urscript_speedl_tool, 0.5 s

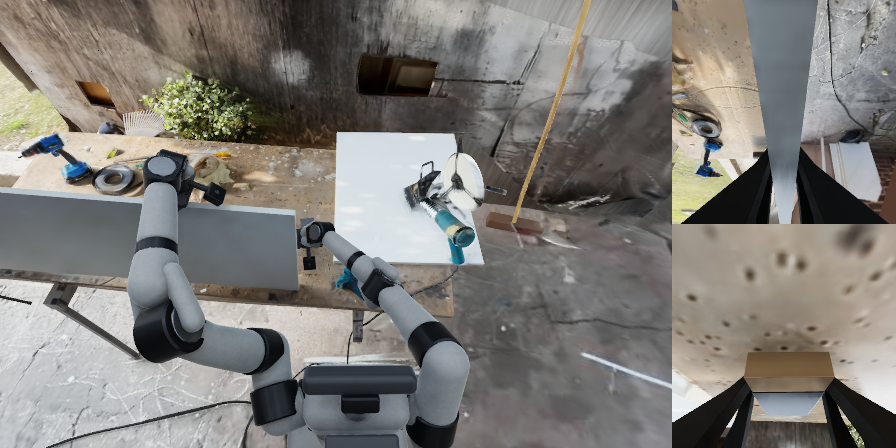R -105 1133 714, -4 88 47, -100 1 -10, 52. L -396 713 548, -35 94 3, -6 1 -100, 17. Camera 1149, 0 82 57, 100 0 0

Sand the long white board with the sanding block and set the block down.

speedl(in_tool([0.000, 0.001, 0.001, -0.01, -0.01, 0.02]), a=5) # right
rq_move(34) # right
speedl(in_tool([0.002, 0.000, 0.000, 0.00, -0.01, 0.00]), a=5) # left
rq_move(101) # left
